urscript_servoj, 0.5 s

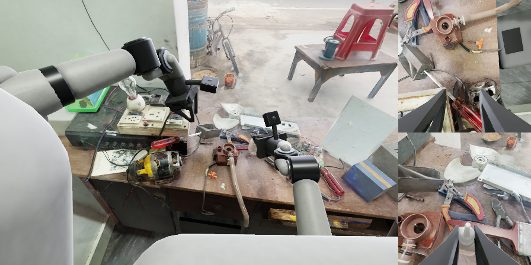R joints 25 5 -3 -135 -18 47 -28, 545 -141 133, 83 27 -49, 31 -95 0, 16. L joints -54 46 -50 -105 2 26 -75, 521 84 257, -4 -37 -93, -97 22 -4, 35. Torso joints 707. Base. Camera 64 61 639, 71 0 -71, 1 -100 1
servoj([0.4338, 0.0813, -0.0554, -2.3586, -0.3105, 0.8242, -0.4834]) # right
rq_move(210) # right
servoj([-0.9386, 0.8112, -0.8648, -1.8329, 0.0297, 0.4571, -1.3103]) # left
rq_move(155) # left
set_torso([0.707])
set_base([0.000, 0.000, 0.0000])

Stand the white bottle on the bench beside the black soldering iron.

servoj([0.5956, 0.1984, 0.0106, -2.4980, -0.2659, 0.7559, -0.5837]) # right
rq_move(225) # right
servoj([-0.9983, 0.6561, -0.9698, -1.8010, -0.1118, 0.4912, -1.3665]) # left
rq_move(153) # left
set_base([0.000, 0.000, -0.0011])
